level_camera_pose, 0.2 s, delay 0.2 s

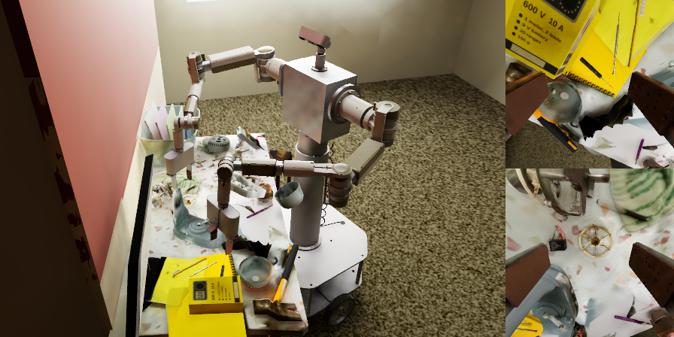R -313 1163 1595, -2 100 1, 59 0 81, 84. L -113 1112 1153, -8 100 -6, -62 0 78, 84. Camera 1289, 0 56 83, 100 0 0
R422791649498600501559500581084 L472778538492600494438500578084

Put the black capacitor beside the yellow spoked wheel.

R422781663499600501559500581084
